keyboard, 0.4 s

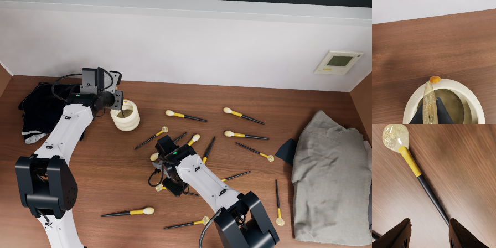R -7 837 204, -4 100 -6, 65 7 75, 33. L -241 750 515, 16 77 62, 98 -3 -21, 6. Camera 903, 2 88 47, 100 -2 0

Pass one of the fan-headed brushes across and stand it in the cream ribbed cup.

R> d4 f20 s5 q16 l2 L> f12 s1 x6
